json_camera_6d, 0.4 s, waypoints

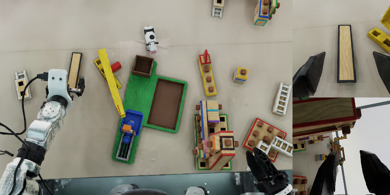R 253 132 756, -48 -83 29, 15 -40 -90, 34. L -221 -59 937, 10 -66 74, 99 10 -5, 69. Camera 928, 0 -31 -95
{"right": {"position": [0.253, 0.132, 0.756], "rotation": [-0.865, 0.388, -0.318, 0.153, -0.399, -0.904], "gripper": 0.034}, "left": {"position": [-0.221, -0.059, 0.937], "rotation": [0.037, -0.743, -0.669, 0.994, 0.097, -0.053], "gripper": 0.069}}

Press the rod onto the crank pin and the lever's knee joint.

{"right": {"position": [0.253, 0.132, 0.756], "rotation": [-0.866, 0.387, -0.318, 0.154, -0.398, -0.904], "gripper": 0.035}, "left": {"position": [-0.221, -0.072, 0.981], "rotation": [0.033, -0.731, -0.682, 0.995, 0.090, -0.048], "gripper": 0.055}}
